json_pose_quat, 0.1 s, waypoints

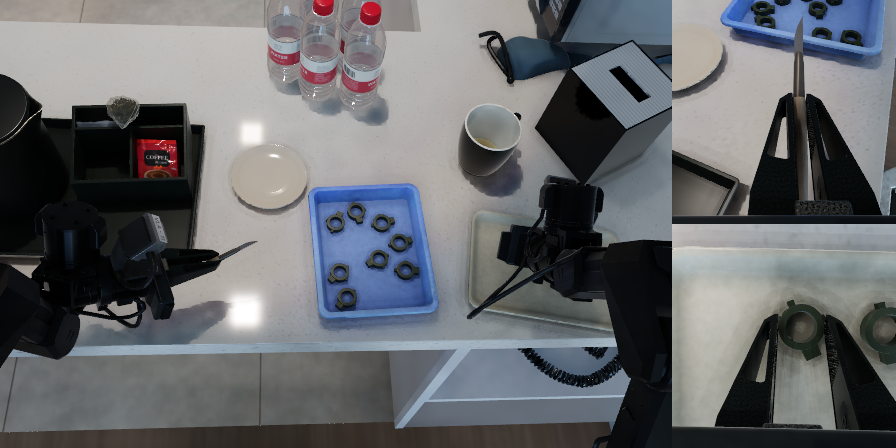R 442 -368 15, 57 -10 -81, -18 -98 -1, 27. L 379 95 91, 33 -89 -31, -94 -34 0, 9. Camera 11 6 885, 47 -9 -88, -4 -100 8
{"right": {"position": [0.442, -0.368, 0.015], "rotation": [0.024, 0.949, -0.085, 0.304], "gripper": 0.027}, "left": {"position": [0.379, 0.095, 0.091], "rotation": [0.338, 0.662, -0.463, 0.483], "gripper": 0.009}}

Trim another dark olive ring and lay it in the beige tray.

{"right": {"position": [0.441, -0.370, 0.013], "rotation": [0.027, 0.950, -0.086, 0.300], "gripper": 0.000}, "left": {"rotation": [0.337, 0.665, -0.461, 0.481], "gripper": 0.000}}
